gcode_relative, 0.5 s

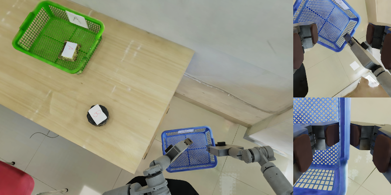R 488 -312 75, 20 16 -97, 16 -98 -13, 16. L 420 -91 401, 29 -31 -90, 66 -62 43, 101. Camera 273 26 1712, 30 7 -95, 10 -99 -4

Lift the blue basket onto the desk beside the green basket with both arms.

T1 G91 G1 X0.0 Y0.0 Z0.0 A0.0 B0.0 C0.0 S15.4
T2 G91 G1 X-11.9 Y14.0 Z-17.8 A0.9 B-0.4 C1.3 S101.6
